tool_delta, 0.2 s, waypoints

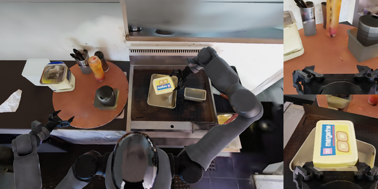R 174 960 525, -57 81 -13, -23 0 97, 97. L -490 990 339, 31 58 75, 92 1 -39, 102. Camera 1182, -2 90 43, 100 2 0

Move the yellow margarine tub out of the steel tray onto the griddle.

R497500500500499500490
